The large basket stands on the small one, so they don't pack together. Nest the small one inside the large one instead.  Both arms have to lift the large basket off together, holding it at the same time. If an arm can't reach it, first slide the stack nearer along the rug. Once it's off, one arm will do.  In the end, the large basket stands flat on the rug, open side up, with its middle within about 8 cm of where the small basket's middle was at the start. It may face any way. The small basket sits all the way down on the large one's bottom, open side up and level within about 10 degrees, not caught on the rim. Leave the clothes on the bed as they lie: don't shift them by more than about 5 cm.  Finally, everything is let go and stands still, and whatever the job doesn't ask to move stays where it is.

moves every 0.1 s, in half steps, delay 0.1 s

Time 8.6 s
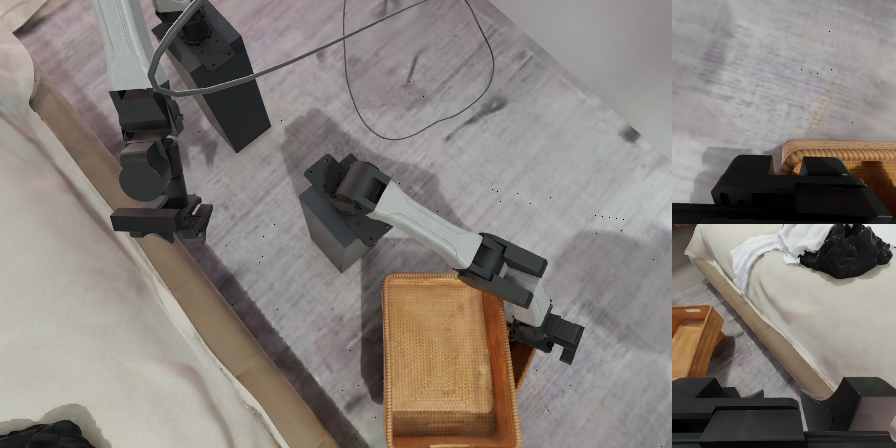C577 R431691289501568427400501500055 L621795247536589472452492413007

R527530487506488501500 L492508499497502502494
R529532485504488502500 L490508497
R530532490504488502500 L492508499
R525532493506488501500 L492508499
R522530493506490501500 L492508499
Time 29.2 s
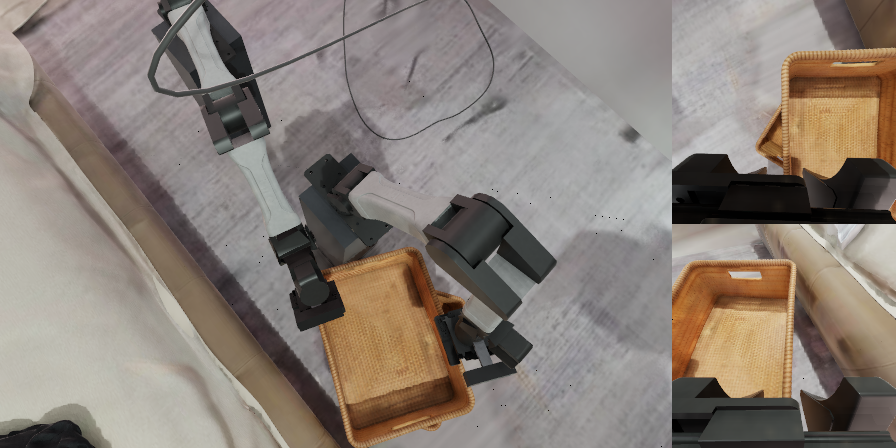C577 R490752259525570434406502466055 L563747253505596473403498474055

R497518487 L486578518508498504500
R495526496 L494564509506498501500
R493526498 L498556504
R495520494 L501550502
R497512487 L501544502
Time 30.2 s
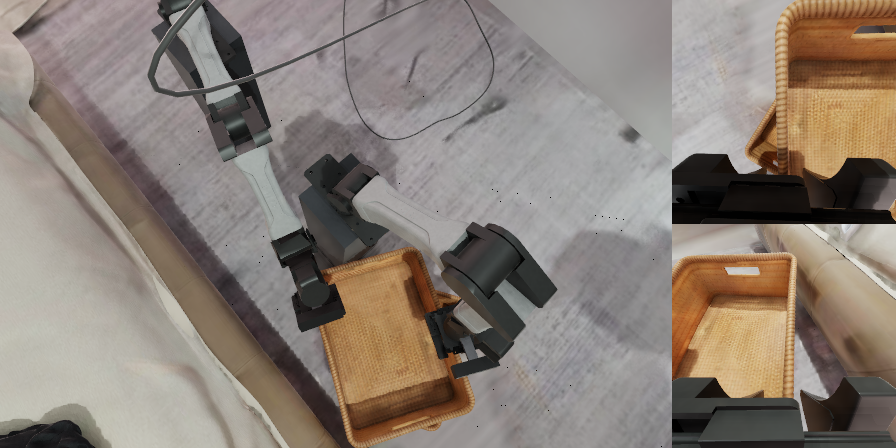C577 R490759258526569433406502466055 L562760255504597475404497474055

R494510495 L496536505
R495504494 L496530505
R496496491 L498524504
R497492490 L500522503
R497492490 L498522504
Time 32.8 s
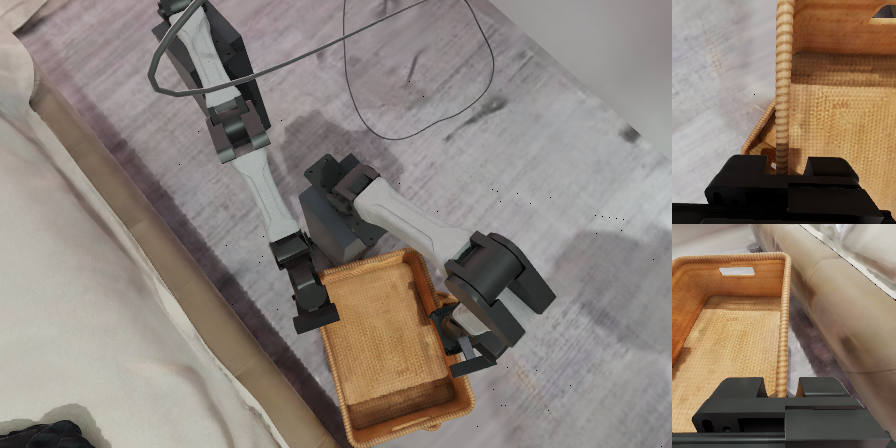C577 R489760256525569432405502468008 L562764255502597477404496472012

R498456481 L497454480495502506490
R496442478 L496442475493502508490
R498428474 L501426472490502510490
R503412470 L506416465487502510491
R508392468 L511408461484502509492
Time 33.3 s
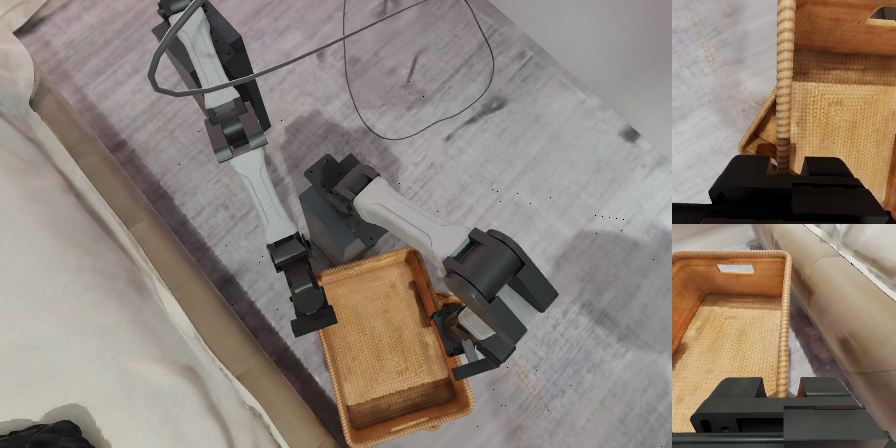C577 R487759256525571434405503468009 L560760256496598481404490473009

R514376466492500499492 L517398457480498510492
R519360463488500497491 L520390454478496507493
R520352460486502498491 L521384451476496505492
R515352463486504498491 L516382455476496505492
R513356467489504499491 L512384460476496505492
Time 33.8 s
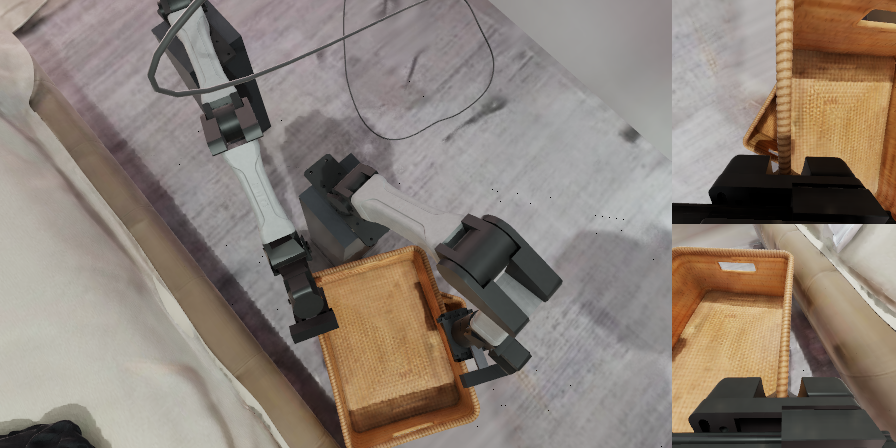C577 R488747255526572436406504466010 L561748254492598483404488474009

R511360471489504499491 L509388463478496504492
R511362471489506499491 L510390464478496504492
R511384471488506497491 L509410463477496503492
R509402473488506497491 L509428463477496503492
R509416476488506497491 L506442465477496503492
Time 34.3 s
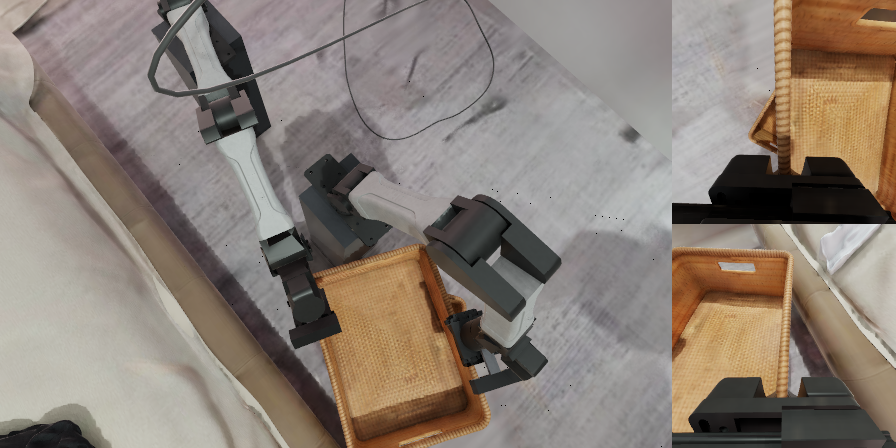C577 R489738253526573436406503466010 L562738253492598483404488474009

R507418477488506497491 L504446466478496504492
R507420477488506497491 L506446468478496504492
R506420478489506499491 L506446468478496504492
R507424480489506499491 L506450468478496504492
R507438482490504497491 L504460469480498503492
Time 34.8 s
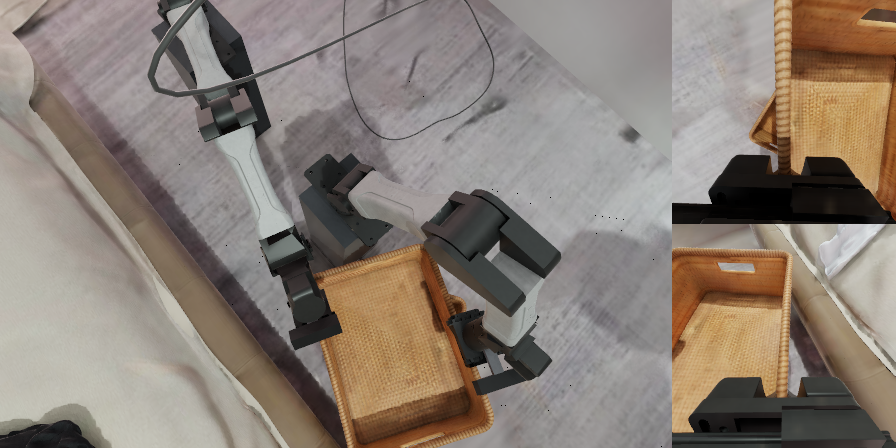C577 R489733252525571434406502466010 L562735252491598480405486473009

R505460486495504496491 L500476477487498503492
R502482493 L497490487494498502492
R503494498
R504500499
R504500499
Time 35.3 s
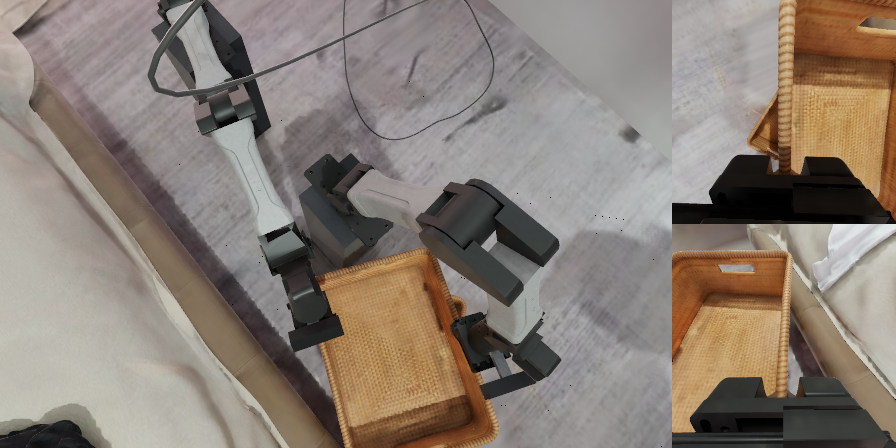C577 R489728251524570432405501468009 L562731249490596474405483474008

R504500499
hold
hold
hold
R503498498499498498540
R502498499499498498540
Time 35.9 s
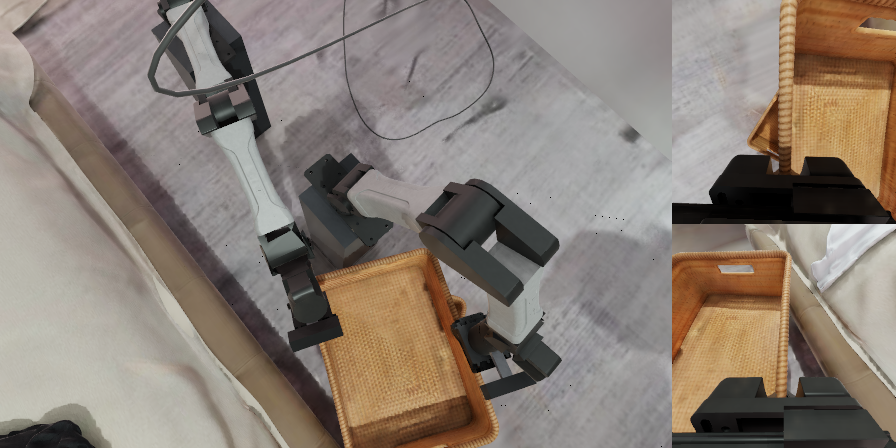C577 R489728251524570432405502468014 L562731249490596473405483474008

R502500499499498498540
R499506506503498500519 L498502501498498501491
R498506507 L525502506497488502488
R498506504 L552500508494476502487
R496506505 L567500509494470502487
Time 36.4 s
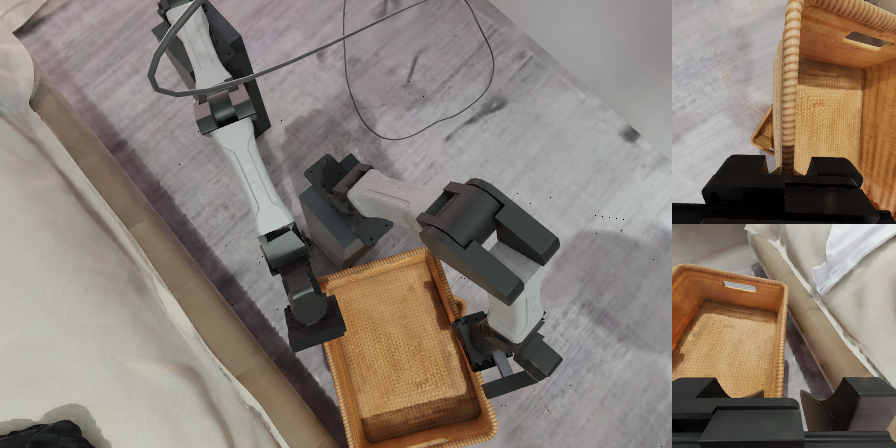C577 R490727250524568431405502468055 L566731250494596474406486471014

R493476510 L557506512497464502487
R488448517 L529516515500462507490
R485432517 L506524518503466510490
R478416514 L502526516503464510490
R469418519 L508522514502460509490
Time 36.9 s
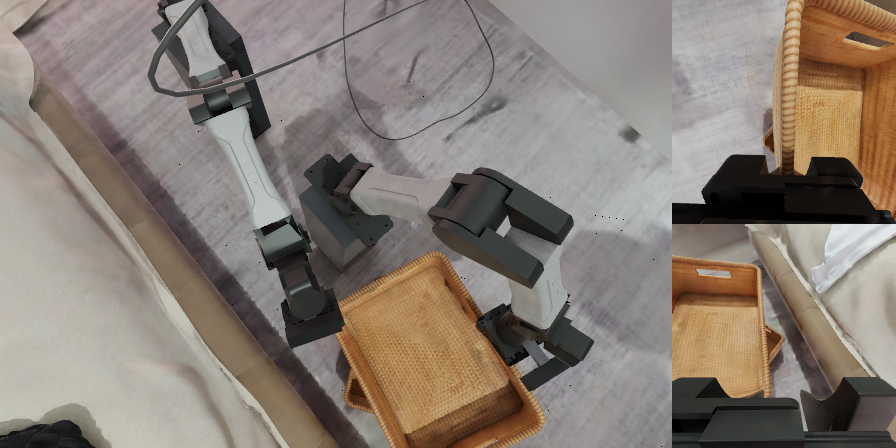C577 R489718253525569432406502467055 L576729252501596471414486451014

R464440522 L511520514500460507490
R449462532 L513520517500458507490
R429478539 L513520517500458507490
R425492540504504502500 L509522516500462507490
R419494539 L509522516500460507490
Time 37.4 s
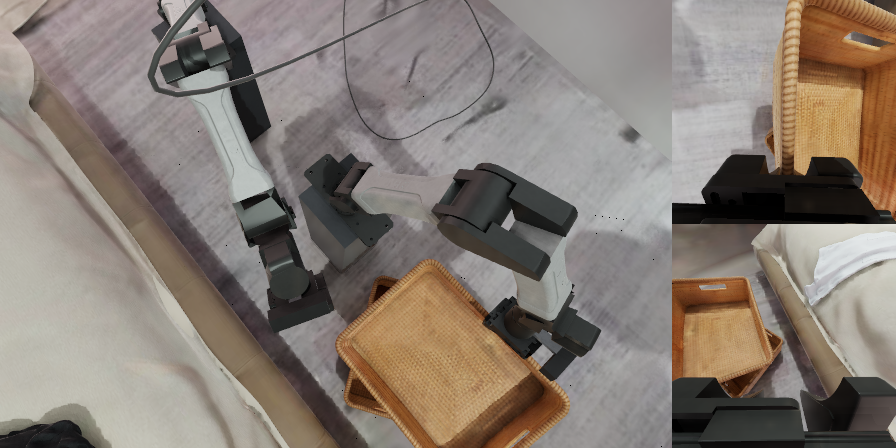C577 R481705260526568431406502467055 L580729255508596472428486432014

R419492542 L509522516500458507490
R427494543 L508522517500460507490
R426492542 L511522517500460507490
R424492546 L511522517500458507490
R430496544 L509522516499460506490
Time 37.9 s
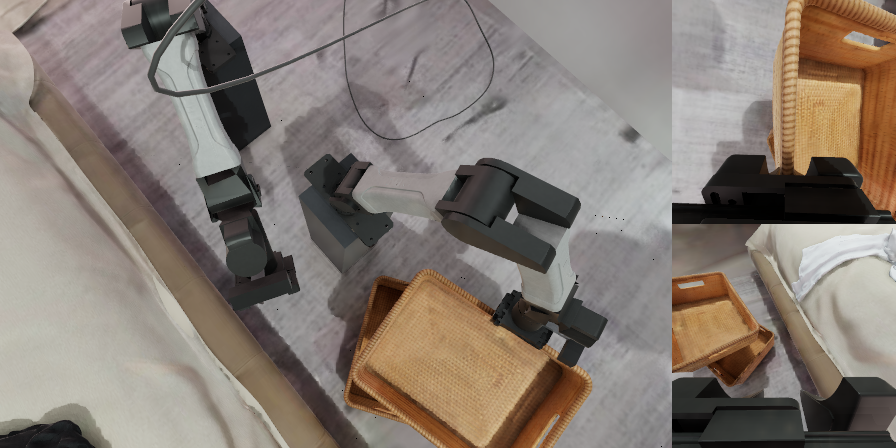C577 R469701267525567431405502468055 L584729257513596474444486419014

R427496543 L514522515501460504490
R424494546 L515522513501458504490
R430498546 L512522516499460506490
R428496545 L517520515500460503490
R427494546 L523516513500458503490
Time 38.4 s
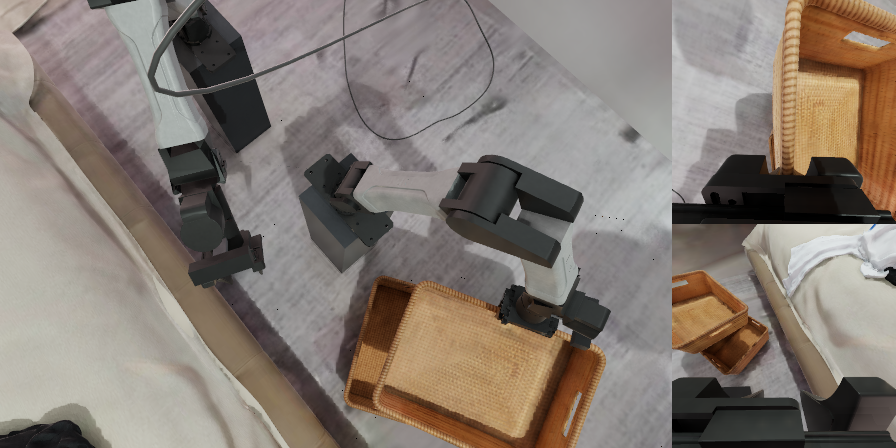C577 R455697275525568430405502468055 L586730260518596479464486408014

R432498547 L521516511498460501490
R431496545 L524516512498458501490
R428498548 L527516512498458501490
R434500545 L527514509499460498490
R456506531 L534514509499454498490
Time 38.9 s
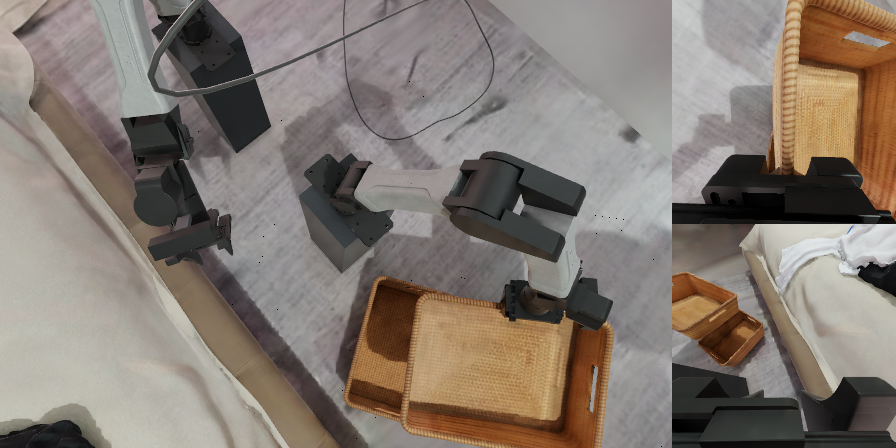C577 R440692284525567430405502469055 L589731263521597485489487401014

R480514520 L539514508498450497490
R492522516507498500500 L544514509498444497490
R495526516507498500500 L549514511499442496490
R495524514507500500500 L551514511501440494490
R495524514508500501500 L550512512501438494490
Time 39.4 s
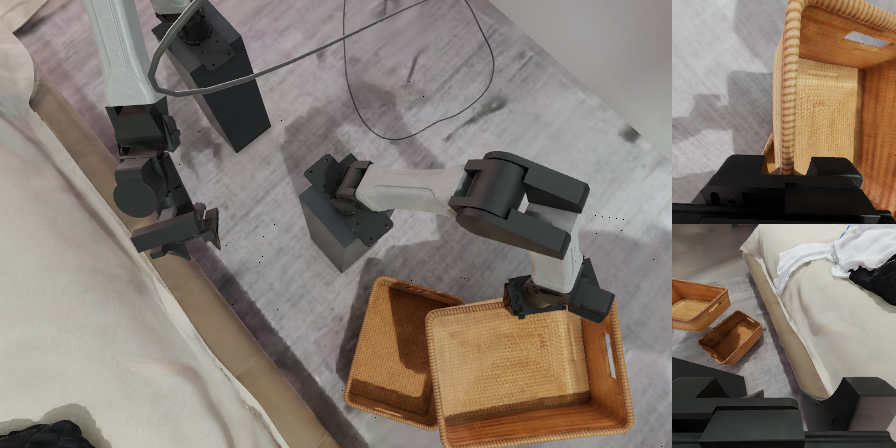C577 R438691285526566430406502467055 L592732265523597492520487403014

R496522511507500500500 L548514514501438494490
R496518508 L549514515502438493490
R496514505 L552514515502438493490
R495512504 L553512517504438492490
R494510502 L556510517504438489490
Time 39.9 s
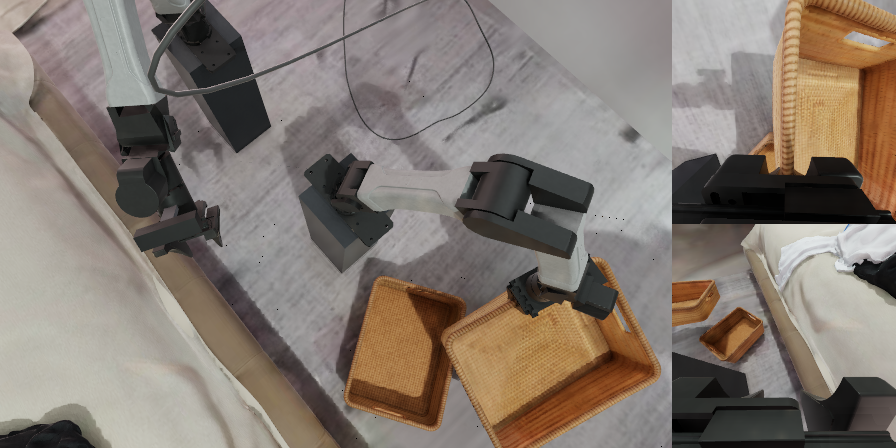C577 R438692287526568431406503467055 L595735267522597501552489415014

R496510501 L557510519504438489490
R498510501 L560510522506438488490
R500510503 L561510524506438488490
R501508502 L562530525509438488490
R501508502 L562550525510438487490
